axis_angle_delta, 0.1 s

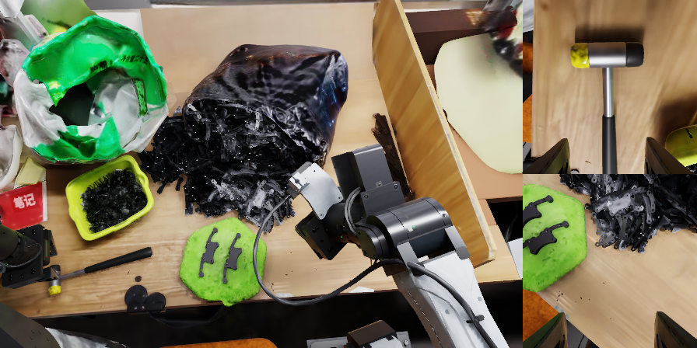R 218 -129 220, 39 32 -86, 63 -77 -1, 55. L 216 391 98, 0 -1 -100, 98 22 0, 48. Camera 15 -33 774, 48 -3 -88, -8 -100 -2

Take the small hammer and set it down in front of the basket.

right position: 0.0 0.0 0.0; gripper: 5.5
left position: 0.3 0.1 0.4; rotation: 0.91 -0.41 0.02 0.3; gripper: 4.8
